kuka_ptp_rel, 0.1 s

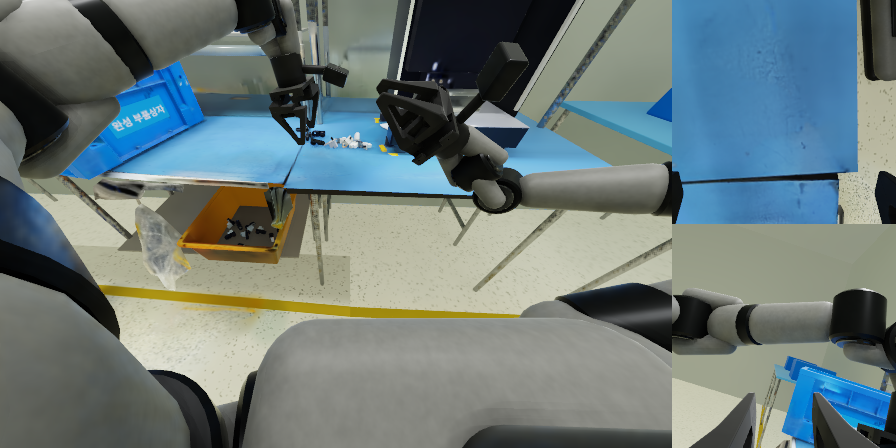R joints 34 126 57 -146 113 -60 -40, 366 -7 222, -6 87 49, 95 -10 30, 26. L joints -80 46 -48 -96 3 33 -99, 531 126 112, -3 -18 -98, -99 15 0, 90. Torso joints 320. Base. Camera 62 60 296, 69 -1 -72, 0 -100 0

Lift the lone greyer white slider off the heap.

R: GRIP(25.4)
L: GRIP(89.4)
SET_base({forward 4.9, left 0.6, turn_left -0.13})
